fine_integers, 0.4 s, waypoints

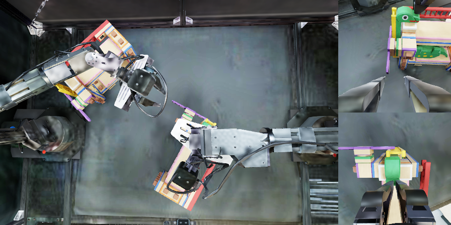R -13 -47 237, 1 -1 -100, -49 -87 0, 2. L 102 69 226, -34 -66 -67, -90 44 1, 27. Camera -6 5 862, 10 6 -99, 0 -100 -6
-1279,-4713,23730,30314,-7939,258,237,10168,6935,22648,12574,-20095,5426,2721

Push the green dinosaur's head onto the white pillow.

-1369,-5720,28954,30407,-8488,156,134,3250,11399,25238,14821,-20143,4901,2820
